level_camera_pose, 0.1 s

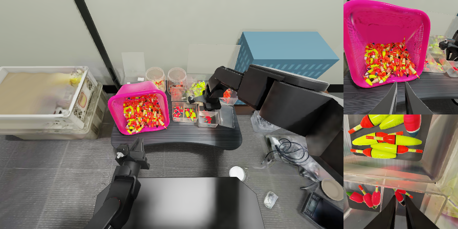R 177 640 392, -2 100 -5, -6 5 100, 14. L -115 533 194, 13 22 97, 98 -14 -10, 12. Base. Camera 656, 0 87 50, 100 0 0
R544660348498600495494505600014 L471633298513522597598486490012 B500500500

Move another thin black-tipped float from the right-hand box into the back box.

R544660348498600495494505600000 L471633298513522597598485490013
